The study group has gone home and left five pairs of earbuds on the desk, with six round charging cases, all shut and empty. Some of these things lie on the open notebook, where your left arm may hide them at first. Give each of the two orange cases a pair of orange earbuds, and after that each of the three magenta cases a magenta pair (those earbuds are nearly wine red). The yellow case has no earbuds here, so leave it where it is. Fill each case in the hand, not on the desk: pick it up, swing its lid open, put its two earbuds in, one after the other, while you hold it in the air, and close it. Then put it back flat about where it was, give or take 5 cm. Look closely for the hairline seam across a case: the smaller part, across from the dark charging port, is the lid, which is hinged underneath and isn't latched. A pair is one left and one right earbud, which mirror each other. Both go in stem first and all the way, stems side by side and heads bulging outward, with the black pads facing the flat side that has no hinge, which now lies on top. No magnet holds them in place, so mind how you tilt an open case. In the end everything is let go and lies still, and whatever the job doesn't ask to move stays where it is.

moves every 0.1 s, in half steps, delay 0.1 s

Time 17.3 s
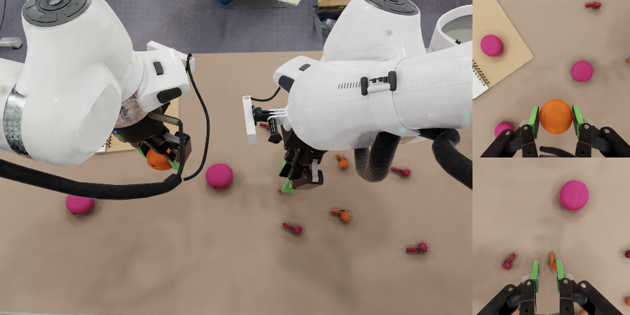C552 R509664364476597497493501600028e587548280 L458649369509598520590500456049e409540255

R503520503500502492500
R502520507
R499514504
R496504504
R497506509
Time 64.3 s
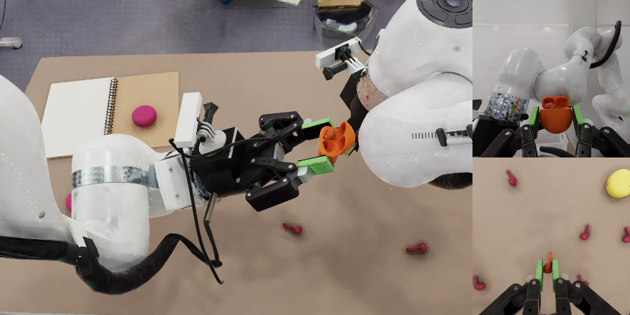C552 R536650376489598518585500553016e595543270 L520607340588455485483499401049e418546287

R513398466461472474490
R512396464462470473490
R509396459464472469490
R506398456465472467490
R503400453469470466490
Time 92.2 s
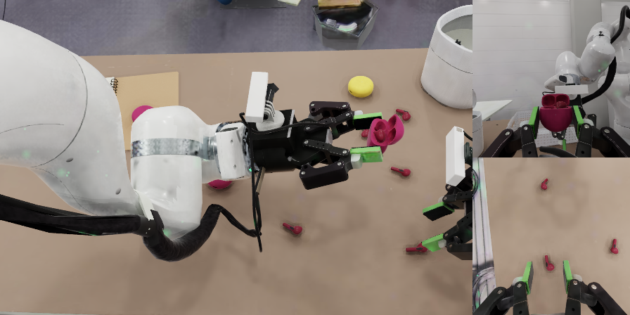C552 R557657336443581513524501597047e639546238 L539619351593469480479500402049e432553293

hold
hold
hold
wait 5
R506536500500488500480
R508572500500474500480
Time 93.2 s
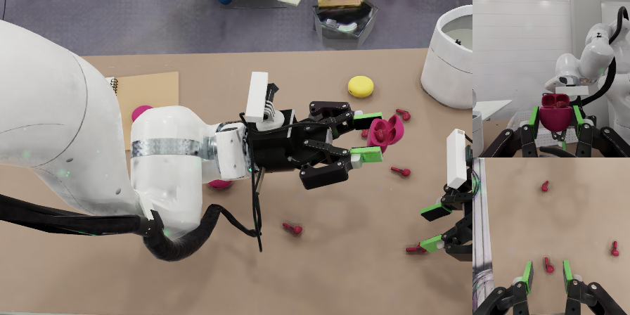C552 R557659336442580512520500598044e641546242 L539619351593469480479500402049e432553293

R506574505499482501484
R498544511500496500494
R497516503
R503512500
R501506501500500500472
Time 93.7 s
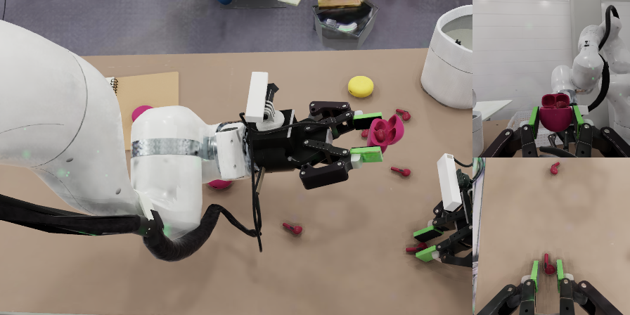C552 R558670336440580506512501599028e640546253 L539619351593469480479500402049e432553293

R499506501500500500472
R500504503500500500475
R500502503501502499484
R501496501501502499484e484492493
R500492500499500499484e484492488
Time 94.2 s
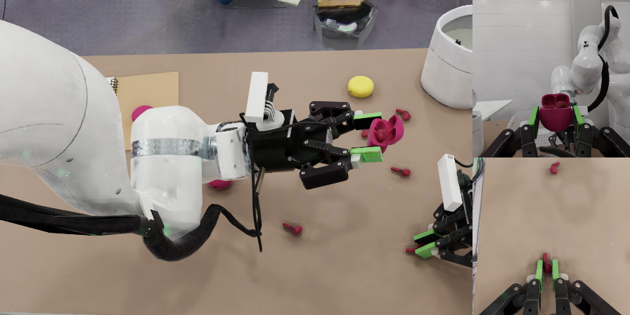C552 R558669336440580507512500599016e639546252 L539619351593469480479500402049e432553293

R503482500498500493490
R503472503498500487490
R503438503498500470490
R503410503494500459490
R502382510493502446490
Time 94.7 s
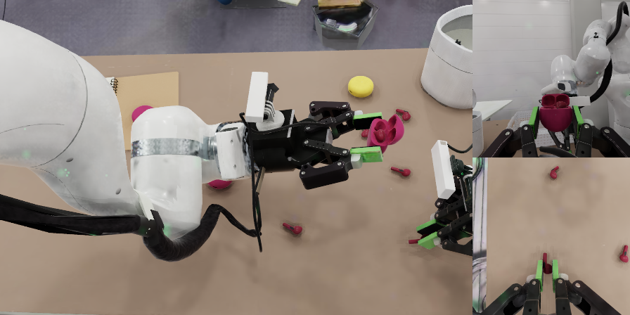C552 R558657337454589505511500599016e632543244 L539619351593469480479500402049e432553293

R500374511492502444490
R494378519494502445490
R489382523493502446490
R480384530493502446490
R474382533493502446490
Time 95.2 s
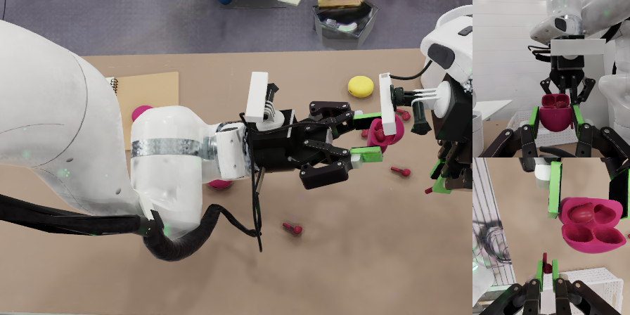C552 R556625341501600500512500599016e616540241 L539619351593469480479500402049e432553293

R457390540494500448490
R445400544493500449490
R435436546493502458490
R433466542495502465490
R451492528496500477490
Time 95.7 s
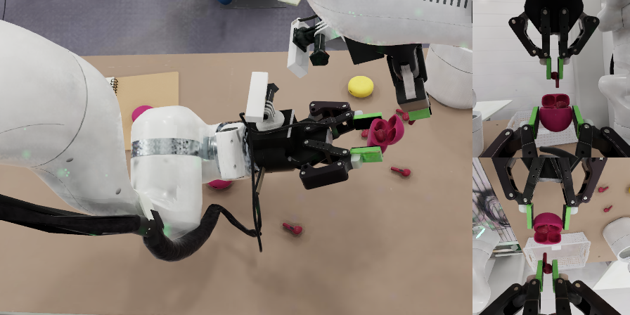C552 R544605351541591495513499599016e594541261 L539619351593469480479500402049e432553293

R465498517498500484490
R486500506
R492502500
R494502497
R496502499
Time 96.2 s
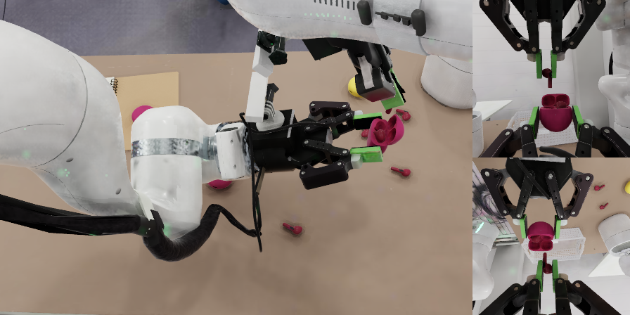C552 R540604353548588495513499599016e586545269 L539619351593469480479500402049e432553293

R496504499
R496504499
R496504499
R496504499
R496504499
R496504499
R497502500
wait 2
R494514500497496503490
R492528500494492503490
R494536503496494502490
R497530503
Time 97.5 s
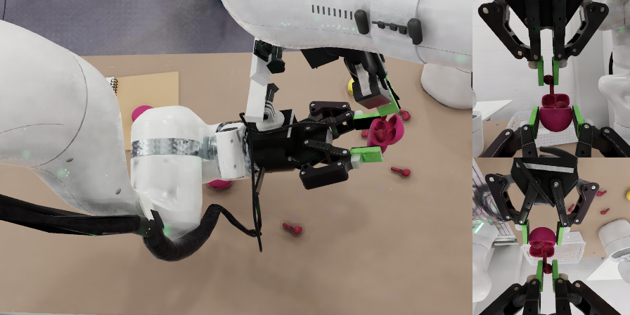C552 R539609353547588494509502600016e585545269 L539619351593469480479500402049e432553293

R496520502
R496516499
R491510497
R489508498
R490506499
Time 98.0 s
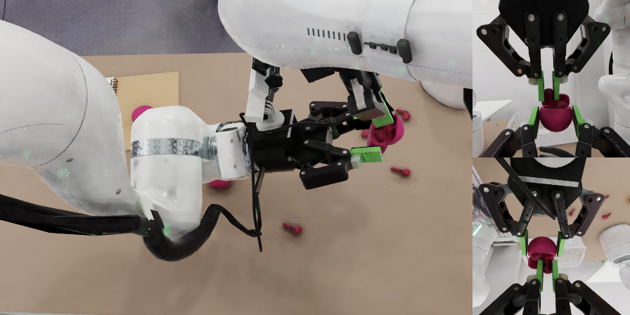C552 R537613353547588494509502600016e585545269 L539619351593469480479500402049e432553293

R493508502
R501508501
R506508500
R503508500
R499506501
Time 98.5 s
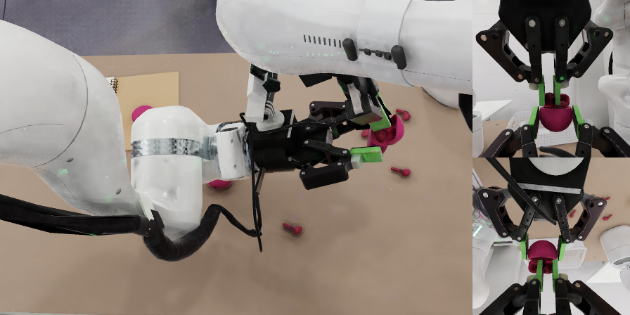C552 R538614353547588494509502600016e585545269 L539619351593469480479500402049e432553293

R497504500
R497502500
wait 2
R497502500500500500514
R497500500500500500506
R499500499500500500506
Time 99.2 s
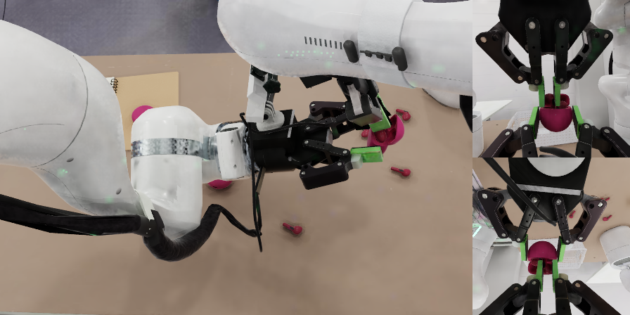C552 R537614353547588495509501600023e585545269 L539619351593469480479500402049e432553293

R500500500
R501488499499500507500
R501474499500500514500
R522472488505504532483 L500502500502500510490
R540482475508506541483 L500504500504500523490
